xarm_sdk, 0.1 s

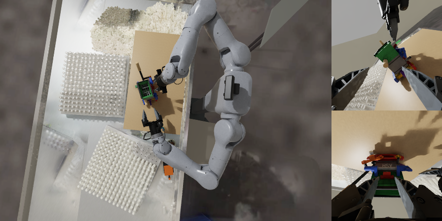R 420 -30 238, 45 17 -87, -36 93 -1, 39. L 448 122 205, 42 -90 -8, -70 -26 -67, 81. Camera 334 175 1167, 1 -7 -100, -99 -10 0
right.set_servo_cartesian([419.8, -30.3, 237.8, -179.7, 29.0, -158.6])
right.set_gripper_position(399)
left.set_servo_cartesian([448.0, 122.3, 204.6, -97.0, -47.6, -149.9])
left.set_gripper_position(832)

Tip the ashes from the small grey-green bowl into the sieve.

right.set_servo_cartesian([419.0, -32.3, 242.9, -179.5, 29.3, -158.4])
right.set_gripper_position(402)
left.set_servo_cartesian([419.0, 162.3, 208.6, -120.9, -48.8, -123.9])
left.set_gripper_position(847)
